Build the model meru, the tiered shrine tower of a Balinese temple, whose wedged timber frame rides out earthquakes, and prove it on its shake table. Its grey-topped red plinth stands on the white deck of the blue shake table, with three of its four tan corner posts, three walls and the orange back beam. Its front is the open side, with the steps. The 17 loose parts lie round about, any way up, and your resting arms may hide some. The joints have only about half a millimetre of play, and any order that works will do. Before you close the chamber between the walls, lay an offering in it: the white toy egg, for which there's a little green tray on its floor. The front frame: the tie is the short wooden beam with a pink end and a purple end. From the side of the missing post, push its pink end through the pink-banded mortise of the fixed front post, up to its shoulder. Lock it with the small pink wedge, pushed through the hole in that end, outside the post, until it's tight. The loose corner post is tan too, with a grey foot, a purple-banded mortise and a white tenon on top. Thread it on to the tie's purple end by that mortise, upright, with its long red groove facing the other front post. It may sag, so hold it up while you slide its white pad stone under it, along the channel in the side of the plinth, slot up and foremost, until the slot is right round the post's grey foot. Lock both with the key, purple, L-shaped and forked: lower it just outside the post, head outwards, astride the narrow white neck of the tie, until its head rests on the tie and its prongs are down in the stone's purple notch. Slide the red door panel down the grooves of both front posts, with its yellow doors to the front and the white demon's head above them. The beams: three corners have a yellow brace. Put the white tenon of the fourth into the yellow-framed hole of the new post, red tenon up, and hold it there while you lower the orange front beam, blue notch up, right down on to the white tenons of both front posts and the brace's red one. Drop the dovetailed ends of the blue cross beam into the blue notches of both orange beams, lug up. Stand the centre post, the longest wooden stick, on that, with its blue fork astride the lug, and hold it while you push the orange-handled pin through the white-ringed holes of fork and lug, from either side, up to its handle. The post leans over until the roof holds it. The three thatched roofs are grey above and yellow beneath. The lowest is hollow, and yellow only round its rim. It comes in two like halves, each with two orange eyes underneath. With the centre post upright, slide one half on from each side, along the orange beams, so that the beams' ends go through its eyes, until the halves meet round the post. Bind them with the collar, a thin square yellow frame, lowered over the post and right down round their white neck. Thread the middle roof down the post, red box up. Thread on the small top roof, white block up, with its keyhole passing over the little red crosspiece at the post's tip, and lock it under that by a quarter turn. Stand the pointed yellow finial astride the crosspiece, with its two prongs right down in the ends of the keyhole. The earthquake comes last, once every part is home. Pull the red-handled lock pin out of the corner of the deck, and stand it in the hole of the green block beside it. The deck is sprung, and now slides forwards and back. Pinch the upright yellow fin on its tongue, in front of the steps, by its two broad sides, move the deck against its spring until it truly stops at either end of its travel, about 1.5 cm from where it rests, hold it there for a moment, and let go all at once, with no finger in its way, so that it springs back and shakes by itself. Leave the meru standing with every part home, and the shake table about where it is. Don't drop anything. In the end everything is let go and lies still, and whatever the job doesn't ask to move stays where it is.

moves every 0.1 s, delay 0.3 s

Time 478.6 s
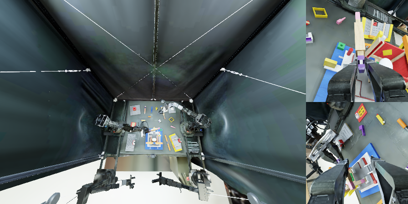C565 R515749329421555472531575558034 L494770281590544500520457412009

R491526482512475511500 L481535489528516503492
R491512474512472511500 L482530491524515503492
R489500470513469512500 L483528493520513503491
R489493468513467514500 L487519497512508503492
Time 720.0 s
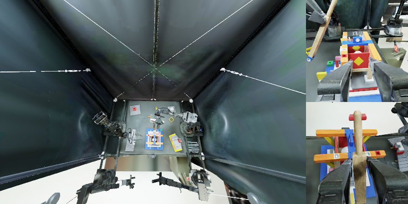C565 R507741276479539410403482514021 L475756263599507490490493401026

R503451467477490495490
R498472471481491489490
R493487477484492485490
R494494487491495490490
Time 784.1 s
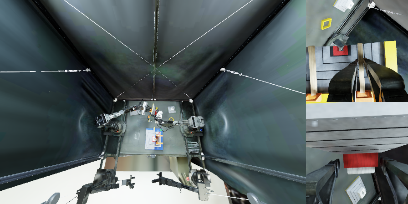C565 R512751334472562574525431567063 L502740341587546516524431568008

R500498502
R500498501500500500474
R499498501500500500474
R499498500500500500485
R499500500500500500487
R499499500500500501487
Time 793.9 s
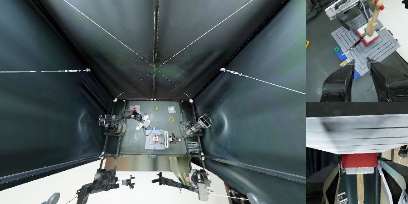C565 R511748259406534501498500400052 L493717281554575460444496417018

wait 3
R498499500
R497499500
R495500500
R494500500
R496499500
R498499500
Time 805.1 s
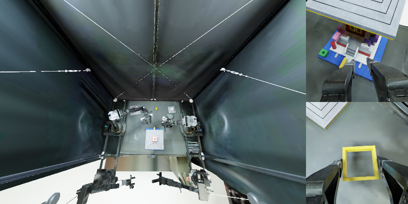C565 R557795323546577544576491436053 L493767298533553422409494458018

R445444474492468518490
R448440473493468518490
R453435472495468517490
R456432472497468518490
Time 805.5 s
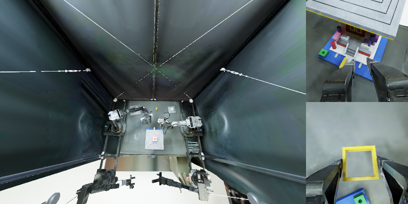C565 R537781315515589543595498470053 L493767298533553422409494458018

R463428471499469519490
R467426471500469519490
R473422470502470519490
R477421471503471519490
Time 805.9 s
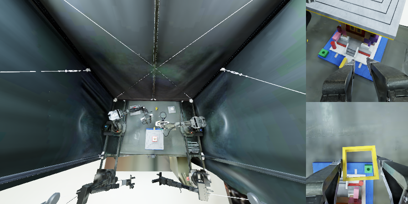C565 R523762305484592537599513509053 L493767298533553422409494458018

R483419471505471520490
R488418472506472520490
R494416473507473520490
R499416474507474521490
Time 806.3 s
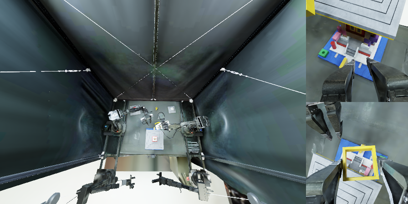C565 R515740295457585528585529544053 L493767298533553422409494458018

R501425472510474518490
R501433469513473515490
R495452462517472509490
R489466458520471505490
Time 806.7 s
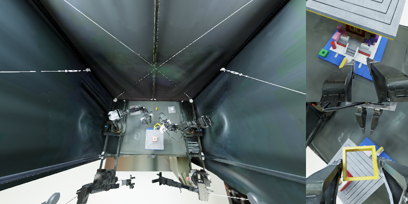C565 R513716286434573517560537571053 L493767298533553422409494458018

R484479455521472503490
R481488455522473501490
R482490461519478502490
R484490468516482503490
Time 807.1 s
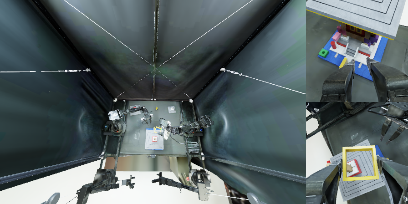C565 R510706273426567508528520594053 L493767298533553422409494458018

R490489481508489503490
R495489492503495503490
R499488498500499503490
R499488498500499504490
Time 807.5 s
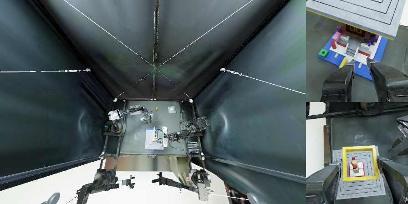C565 R505706261426567504505500600053 L493767298533553422409494458018

R500489498500499504490
R499489498500499504490
R500491498499499503490
R500493499
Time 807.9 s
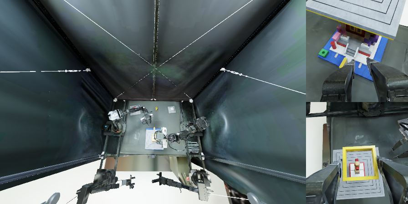C565 R505706261425566504505499600053 L493767298533553422409494458018

R501495500
R501496500
R501498500
R501498500
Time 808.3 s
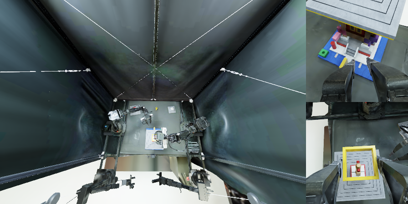C565 R504704260424565503504500600053 L493767298533553422409494458018

R501498500
R501498500
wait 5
R499504498499500502490
R496510495498499503490
R497523497
R499534499
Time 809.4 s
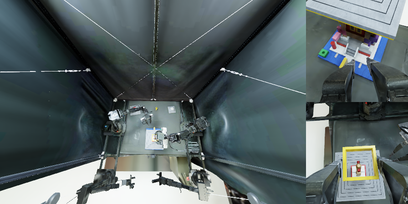C565 R504703260423563502504501600053 L493767298533553422409494458018

R500539501
R500541501
R500541501
R500541501
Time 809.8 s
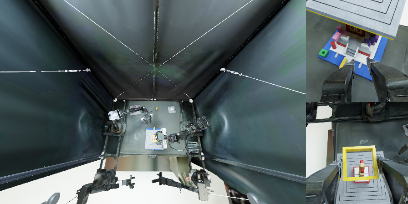C565 R504711259421561500503503600053 L493767298533553422409494458018

R500541501
R500539501
R501528501
R501525502
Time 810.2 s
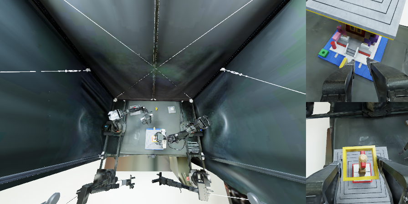C565 R504723259421561500503503600053 L493767298533553422409494458018

R502523502501501498490
R502522502501501497490
R502520503502501497490
R501517502
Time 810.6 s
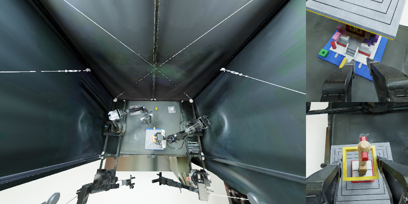C565 R504730259421561501503503600053 L493767298533553422409494458018

R501517502
R501518502
R502518502
R502517502501501497490
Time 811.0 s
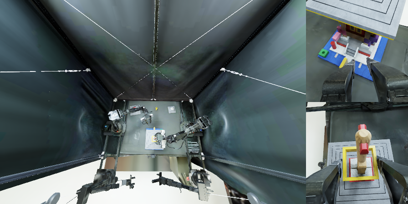C565 R504733259422562501503502600053 L493767298533553422409494458018

R502516503502501497490
R501513503
R501511502
R501511502
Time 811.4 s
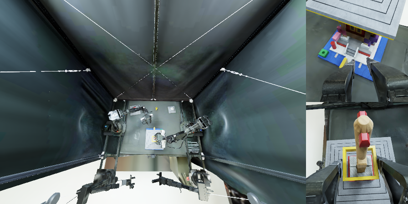C565 R505736259422563502504502600053 L493767298533553422409494458018

R501511501
R501512501
R500509501
R500506501
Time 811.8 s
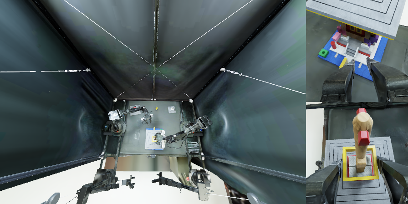C565 R505737260422563502504501600053 L493767298533553422409494458018

R500505501
R500503501
R500502501
hold
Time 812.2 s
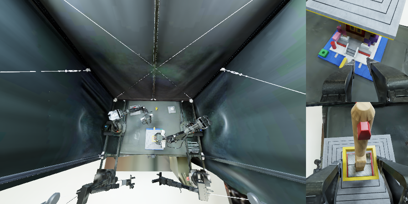C565 R505738260423564503504500600053 L493767298533553422409494458018

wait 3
R499500500
R499501500499500501490
R499501499
R499502500
R500502499
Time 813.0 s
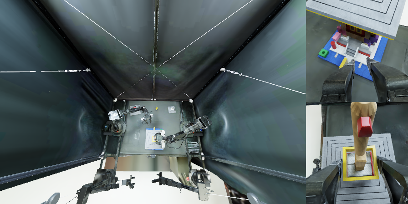C565 R505739260423564503504500600053 L493767298533553422409494458018

R500503499
R500503500
R501504500
R501503500
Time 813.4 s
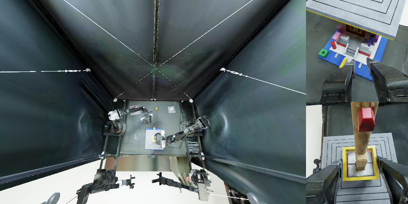C565 R505740260423564503504501600053 L493767298533553422409494458018

hold
hold
hold
hold
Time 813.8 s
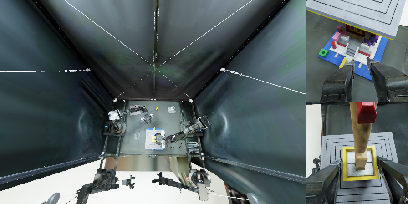C565 R505741260423564503504501600053 L493767298533553422409494458018

hold
R499500499
R499501500
R499505500
R499507501
R499506501
R499505500
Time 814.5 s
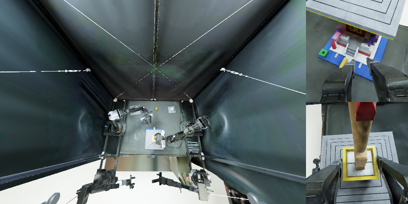C565 R505742260423564503504501600053 L493767298533553422409494458018

R499502500
hold
hold
hold
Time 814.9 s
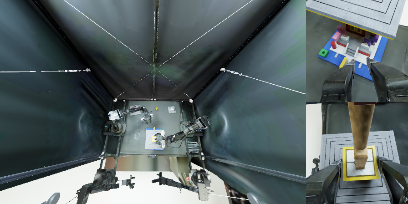C565 R505743260423563502504501600053 L493767298533553422409494458018

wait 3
R500501500501500500514 L491500517500496501540
R500500501501500500509 L482499534501493501540
R500500500500500500506 L468499552503488501532
L459501562504485501513
R502499500 L455502564505481498500
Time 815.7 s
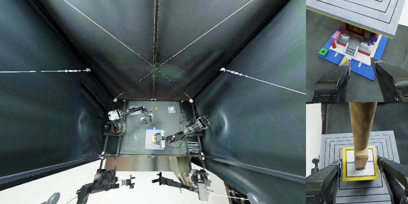C565 R505744260423563503504501600061 L491767302535553423411493455051

R504499500501500499500 L455504565504479495500
R510496499 L456506564504475491500
R515491499 L456507563503473489500
R521486497500499500500 L453508559504471488500
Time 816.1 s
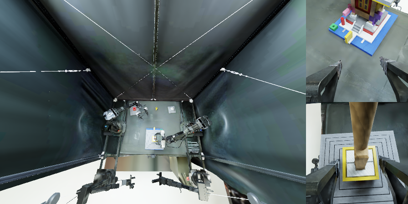C565 R505744260423564503504500600061 L476767325552556435423499437063

R525482496 L450508556505470488500
R532489499501500499500 L446509552507468490500
R537495501502501498500 L442511548507467491500
R543506509502503497500 L443517538505467495500
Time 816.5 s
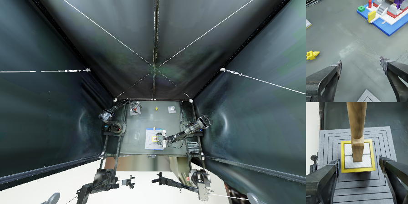C565 R510741260424565504505499600061 L460769347578550462449514415063

R548513516502505495500 L445523530501468498500
R548517520500506494500 L454535515492470502500
R545519520499506493500 L462545504483472504500
R529513512499504496500 L474545491479479503500
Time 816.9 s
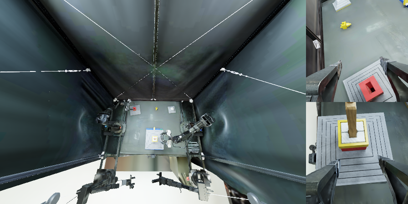C565 R524743263427568508509497600061 L439774362589545500487525404063

R514507504 L482542484478484502500
R505503500 L490528486484491501500
R502501500 L496516491491496500500
L499508494495499500500
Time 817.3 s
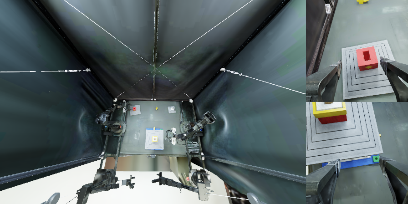C565 R535747268431572512515498599061 L429787362585550516514507401063

L500507495496499499500
L500506495496500499500
L499507495496500500500
L499505496
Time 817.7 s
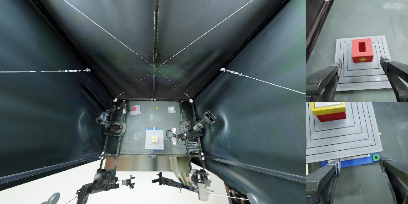C565 R536747268431572512514498599061 L428789361584551516518503402063

L500503498
L500502498
hold
hold
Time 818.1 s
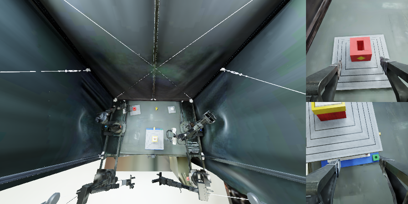C565 R536747268431572512514497599061 L428790360584551515518500402063

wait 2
L504503501
L507505501501500501500
L512507501
L516508501
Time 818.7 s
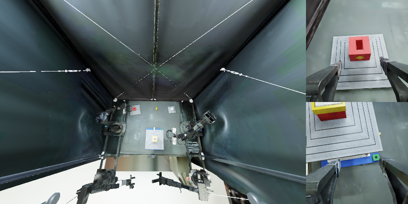C565 R536747268431572512514497599061 L428791360584552515518499402063

L517508502501502499500
L516508502
L513505502
L510504503
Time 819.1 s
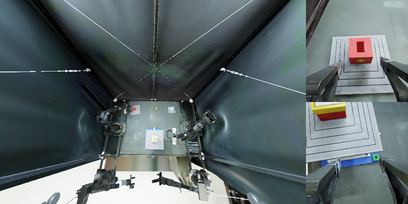C565 R536747268431572512514497599061 L432794360584552515518499402063

L509503504
L509503504
L509502503
L508501504
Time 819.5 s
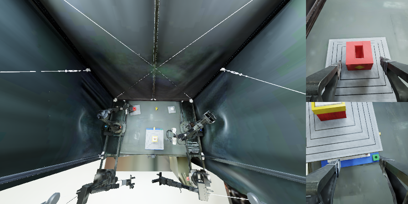C565 R536747268431572512514497599061 L435796361584552514518497402063

L508501505502500499500
L506500505
L504498505
L503497504
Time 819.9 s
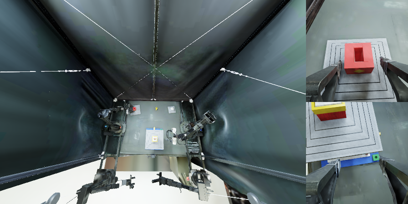C565 R536747268431572512514497599061 L437798361585552514518497402063

L503497504503501500500
L502497504503501500500
L503498503
L502497503502501500464
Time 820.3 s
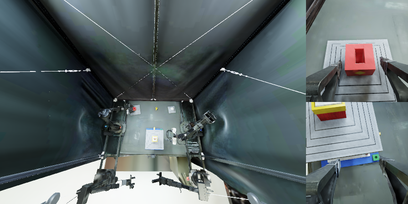C565 R536747268431572512514497599061 L438798361585551515519497402063

L501498501501501500464
L500499501501500500478
L500500500500500500487
L500499501501500500487
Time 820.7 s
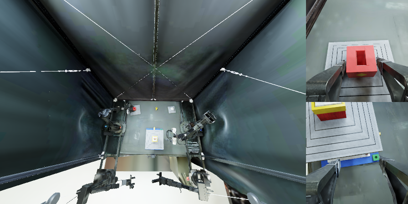C565 R536747268431572512514497599061 L438798362585551515518498402042

L500499501501500500487
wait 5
R497488498500498501500 L502492499499500500490
R495477498501496502500 L503484497497500500490
R490454495501494505500 L512475493496504501490
R487438493500493507500 L520471489496508502490
R488428493499492509500 L531472482495514505490
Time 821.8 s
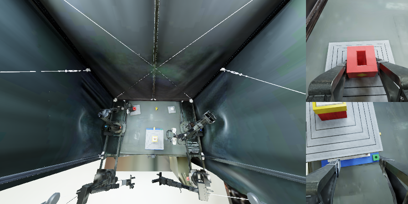C565 R535745267431572510511496599061 L438796362585551515518498402042

R490425495499492510500 L538475478494518507490
R493423497499491511500 L542476475495519510490
R496422498499491511500 L544475473496519512490
R499427499498492511500 L545471472499516514490
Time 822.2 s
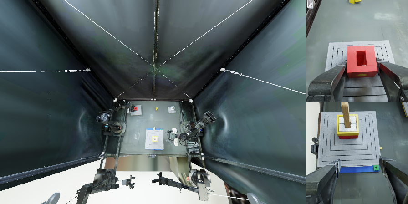C565 R532723264424565502500496600061 L448786356583556499505491401042

R501434500498493511500 L545467472502515515490
R500459500498496507500 L544461472506511513490
R499481501499499504500 L543458472508508512490
R498494502 L541454473510505508490
